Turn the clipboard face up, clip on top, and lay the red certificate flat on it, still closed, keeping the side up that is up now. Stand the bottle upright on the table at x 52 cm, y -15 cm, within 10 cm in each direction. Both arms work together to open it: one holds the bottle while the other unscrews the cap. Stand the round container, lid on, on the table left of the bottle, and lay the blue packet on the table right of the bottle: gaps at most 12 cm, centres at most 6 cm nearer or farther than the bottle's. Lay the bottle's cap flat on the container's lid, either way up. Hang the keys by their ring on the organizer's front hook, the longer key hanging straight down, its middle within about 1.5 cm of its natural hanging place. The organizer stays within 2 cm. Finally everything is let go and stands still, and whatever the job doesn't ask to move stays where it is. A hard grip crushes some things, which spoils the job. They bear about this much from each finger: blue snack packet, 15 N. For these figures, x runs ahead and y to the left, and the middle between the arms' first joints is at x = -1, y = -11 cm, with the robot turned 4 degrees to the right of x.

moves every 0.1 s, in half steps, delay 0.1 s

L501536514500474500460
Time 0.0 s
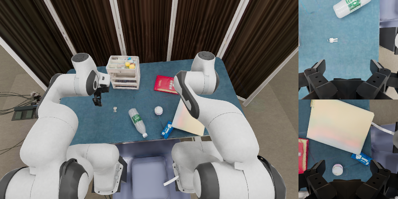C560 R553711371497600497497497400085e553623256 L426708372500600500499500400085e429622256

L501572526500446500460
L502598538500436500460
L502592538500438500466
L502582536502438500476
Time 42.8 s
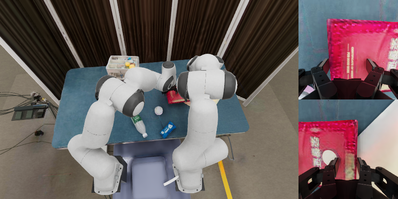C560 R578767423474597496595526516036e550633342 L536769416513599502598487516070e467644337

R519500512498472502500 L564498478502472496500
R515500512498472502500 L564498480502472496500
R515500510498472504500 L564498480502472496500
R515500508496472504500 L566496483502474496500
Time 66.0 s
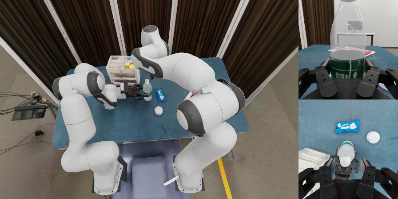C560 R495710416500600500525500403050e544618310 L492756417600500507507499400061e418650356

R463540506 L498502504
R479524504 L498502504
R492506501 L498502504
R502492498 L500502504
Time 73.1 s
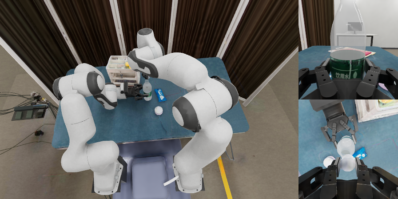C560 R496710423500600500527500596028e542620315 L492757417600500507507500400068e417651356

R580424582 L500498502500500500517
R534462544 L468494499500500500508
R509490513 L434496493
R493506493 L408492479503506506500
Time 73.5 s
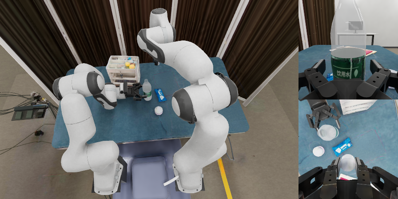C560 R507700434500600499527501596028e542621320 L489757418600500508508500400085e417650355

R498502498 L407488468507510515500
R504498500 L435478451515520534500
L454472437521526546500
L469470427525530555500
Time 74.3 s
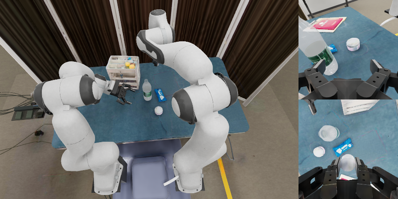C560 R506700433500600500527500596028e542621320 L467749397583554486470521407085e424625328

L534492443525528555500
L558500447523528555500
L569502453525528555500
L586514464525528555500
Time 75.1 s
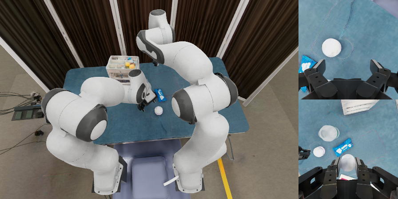C560 R506700433500600500527500596028e542621320 L497753381516598493423508437085e439618307

L546542525508506519500
L544546525510508519500
L551568515508506517500
L531572509503502506500
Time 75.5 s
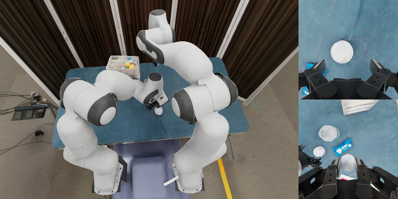C560 R506700433500600500527500596028e542621320 L512765385500600499418500443085e445624322

L491534511
L489504507
L502492498
L500496496
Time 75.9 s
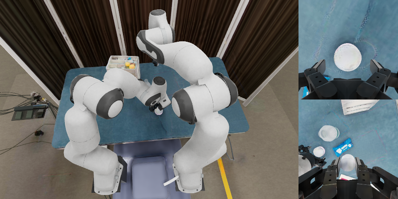C560 R506700433500600500527500596028e542621320 L510770387500600500418501443085e449628328

hold
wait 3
L500522498
L500542496498500502500
L502554498
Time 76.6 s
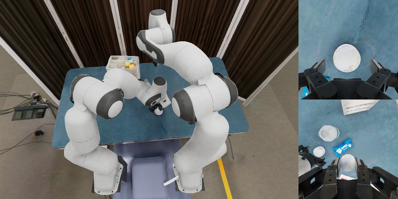C560 R506700433500600500527500596028e542621320 L510771386500600500418499443085e449629329

L506546505
L503518506
L502504502
hold
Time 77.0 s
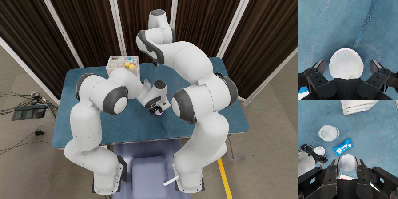C560 R506700433500600500527500596028e542621320 L510779386499600499418499443085e452633333

hold
hold
hold
L500502500500500500460
L500502500500500500460
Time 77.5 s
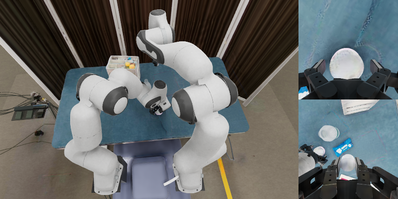C560 R506700433500600500527500596028e542621320 L510779386499600499418499443083e452632333

L500502500500500500460
L502502500500500500460
L502502500500500500460
L500502500500500500460
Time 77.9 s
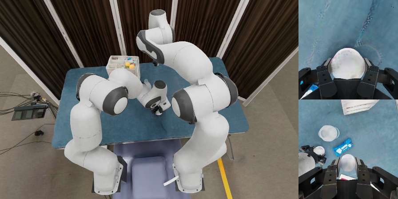C560 R506700433500600500527500596028e542621320 L511779386499600499418499443057e452632333

L500502500500500500460
L481478510500498500460
L462452518500494500490
L419444504500488500490
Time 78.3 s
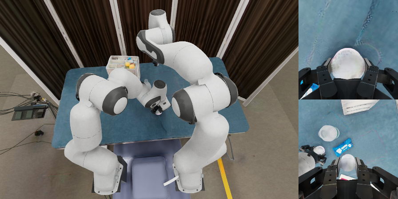C560 R506700433500600500527500596028e542621320 L509777387499600500418499442057e450631332

L396456479500486500490
L382482474500484498490
L382488498500484496490
L384492531500484498490
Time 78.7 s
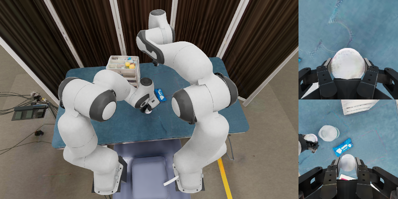C560 R506700433500600500527500596028e542621320 L488770386499600500426499433057e442624323

L391496545500484500490
L420504572500484498490
L442510593500484498490
L465524593498486498490
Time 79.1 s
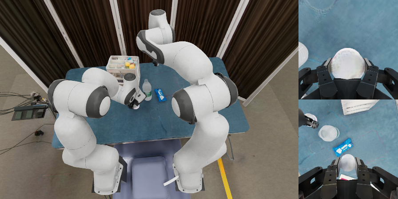C560 R506700433500600500527500596028e542621320 L467770397500600501435500424057e436624324

L472532578498488500490
L473530546500492500490
L471528527
L481522506500498500490
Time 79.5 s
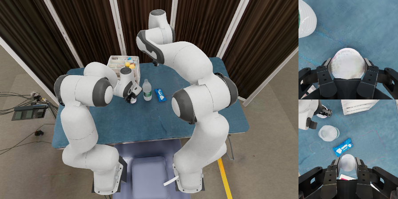C560 R506700433500600500527500596028e542621320 L459777411500600500441500419057e435630336

L492516503
L502504502
L500504502
L500504502
L500504502
L500504502
L500504502
L500504502
L500504502
L500504502500500500528
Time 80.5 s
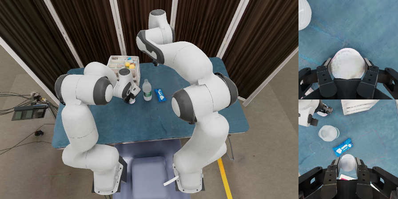C560 R506700433500600500527500596028e542621320 L458778412500600500442500419057e435631337

L500504502500500500528
L500504502500500500528
L502500502500500500521
L502496500500500500512
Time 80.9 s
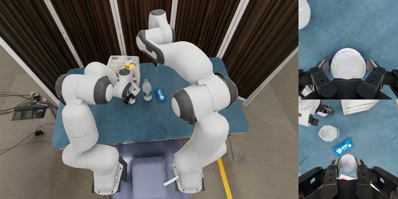C560 R506700433500600500527500596028e542621320 L458779412500600500442500419078e435632338

hold
hold
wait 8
L498466500
L496430500500498500500
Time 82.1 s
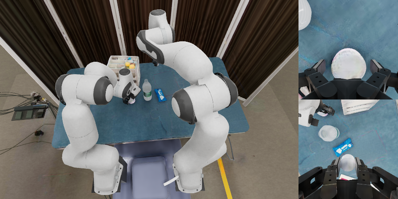C560 R506700433500600500527500596028e542621319 L458778412500600500442500419085e435631336

R450500477500488498490 L457408484500486500500
R398500456500474498490 L423418466500476500500
R363500440500470500490 L392438455500470500500
R377500445500472500490 L392440455500470500500
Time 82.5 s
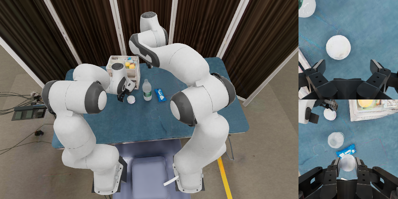C560 R492700427501600500514500599028e540621318 L448762408500600500453500412085e432622322

R394502453500472500490 L396438455500468500500
R384502452500470500490 L392438455500468500500
R386530454498472500490 L390440455500468500500
R401556462498476500490 L392438457500468500500
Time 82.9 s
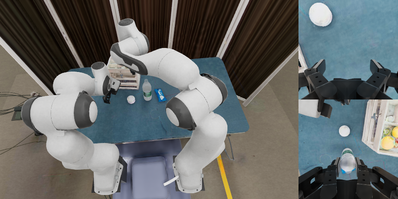C560 R467701415500600500493500600028e535622317 L425749399500600500475500403085e428617304

R447602483500486500490 L394438457500468500500
R478624496502494500490 L392440457500468500500
R506638503 L434466475500482500500
R504634504 L482490494
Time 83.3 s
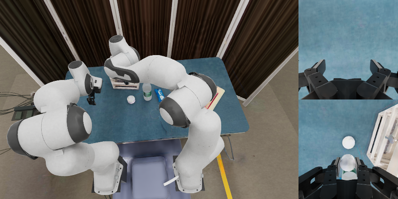C560 R458726411501600500484501599028e528626322 L401736389500600500499500400085e426615290

R502630504 L514508505
R504630504 L504504504
R504630504 L494500501
R502628504e478544556
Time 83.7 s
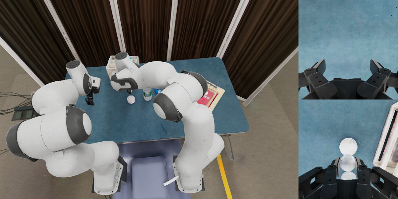C560 R459753411501600500484501599028e524632330 L402737390500600500499500400085e426615289

R498598504e485540549
R498572504
R498534504
R496518502
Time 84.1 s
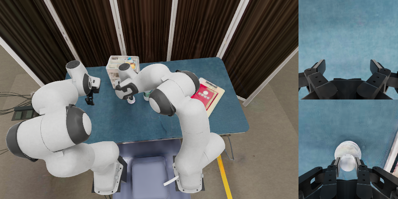C560 R459769411501600500484500599028e521638337 L403737390500600500499500400085e426615289

R500508504
R500504504
hold
hold
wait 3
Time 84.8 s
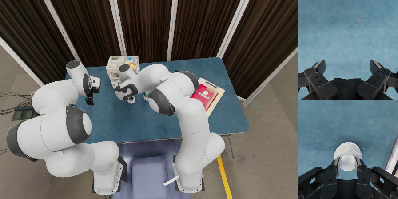C560 R458770411501600500484500599028e520639338 L403737390500600500499500400085e426615289

hold
hold
R500502500500500500522
R502502500500500500522
R500502500500500500522
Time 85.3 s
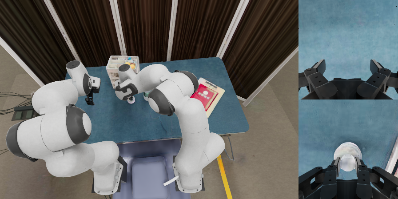C560 R458770411501600500484500599032e520639338 L403737390500600500499500400085e426615289

R500498500500500500514
R500496500500500500505
hold
hold
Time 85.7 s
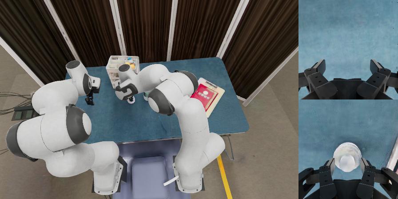C560 R458770412501600500484500599050e520639338 L403737390500600500499500400085e426615289

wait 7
R498472500
R498444500
R492410497
R486402495
R480404496
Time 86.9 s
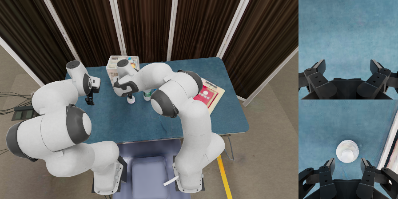C560 R458757412501600500484500599050e523634333 L403737390500600500499500400085e426615289

R480404496
R488444497
R494484497
R498514500
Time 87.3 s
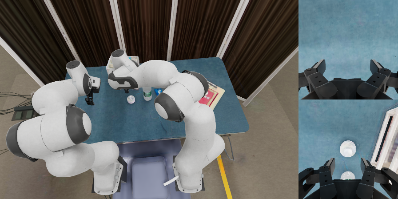C560 R455741411501600500484500599050e526629328 L403737390500600500499500400085e426615289

R498510504
hold
hold
hold
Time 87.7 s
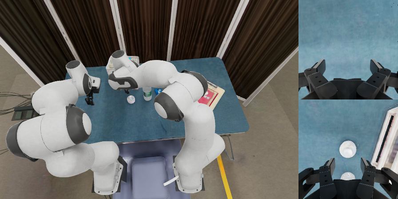C560 R455742411501600500484500599050e525630328 L403737390500600500499500400085e426615289

hold
hold
hold
hold
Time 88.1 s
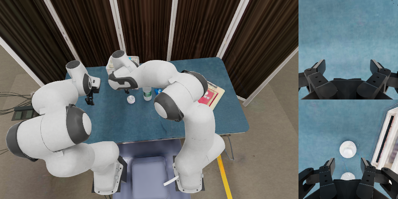C560 R455742411501600500484500599050e525630328 L403737390500600500499500400085e426615289

hold
hold
hold
hold
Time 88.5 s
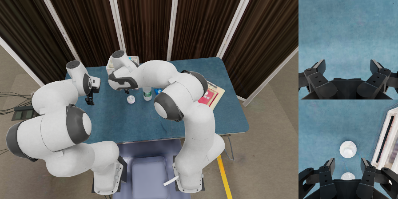C560 R455743411501600500484500599050e525630329 L403737390500600500499500400085e426615289

hold
hold
hold
hold
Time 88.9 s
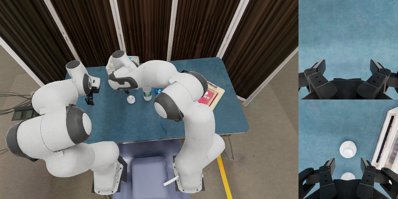C560 R455743411501600500484500599050e525630329 L403737390500600500499500400085e426615289

done
